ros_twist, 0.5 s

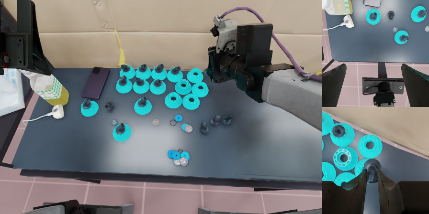R 443 -126 112, 74 30 -61, 37 -93 -1, 16. L 272 279 323, 48 1 -88, 2 -100 0, 87. Camera 71 8 578, 45 4 -89, 4 -100 -2

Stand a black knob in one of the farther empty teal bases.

right_twist: {linear: {x: 0.056, y: 0.035, z: -0.051}, angular: {x: 0.03, y: -0.06, z: -0.02}}
right_gripper: {position: 0.010}
left_twist: {linear: {x: 0.000, y: 0.000, z: 0.000}, angular: {x: 0.00, y: 0.00, z: 0.00}}
left_gripper: {position: 0.087}
